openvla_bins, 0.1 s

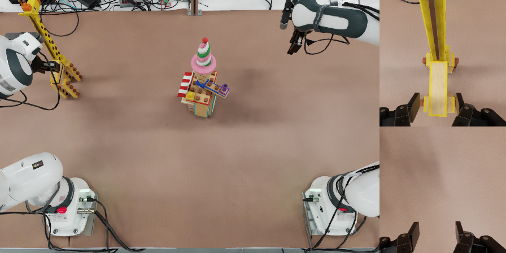R 429 -335 1011, 1 35 94, 29 -90 33, 57. L -578 -232 996, 0 -1 100, 100 -2 0, 57. Camera 1038, -1 -35 -94

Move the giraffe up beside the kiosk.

128 128 128 128 128 128 161 128 128 128 128 128 128 162
